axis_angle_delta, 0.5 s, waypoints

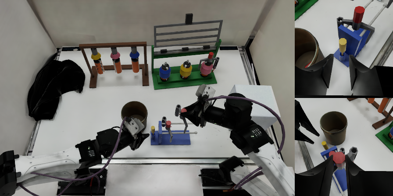R 185 -112 266, 47 85 -24, 88 -48 1, 20. L 154 39 148, 58 -78 -24, -80 -60 0, 32. Camera -178 14 954, 52 1 -85, 0 -100 -2

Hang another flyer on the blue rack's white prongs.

right position: -0.4 0.2 0.0; rotation: 0.27 0.26 0.93 1.6; gripper: 0.7
left rotation: 0.97 0.17 0.19 0.1; gripper: 3.2
